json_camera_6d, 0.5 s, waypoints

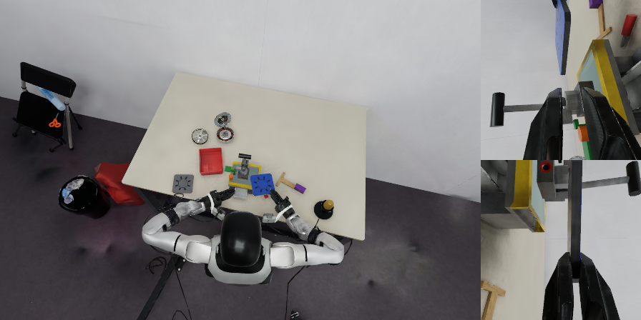R 135 137 1133, -56 -74 39, 4 -49 -87, 7. L -33 137 1116, 89 -29 35, -15 53 83, 16. Camera 1193, 2 -48 -88
{"right": {"position": [0.135, 0.137, 1.133], "rotation": [-0.830, 0.471, -0.297, 0.037, -0.486, -0.873], "gripper": 0.007}, "left": {"position": [-0.033, 0.137, 1.116], "rotation": [0.427, 0.795, -0.431, -0.155, 0.534, 0.831], "gripper": 0.016}}

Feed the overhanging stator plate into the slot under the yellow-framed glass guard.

{"right": {"position": [0.199, 0.137, 1.197], "rotation": [-0.957, 0.245, -0.155, 0.020, -0.478, -0.878], "gripper": 0.000}, "left": {"position": [-0.058, 0.052, 1.141], "rotation": [0.724, 0.200, -0.661, 0.038, 0.944, 0.328], "gripper": 0.000}}
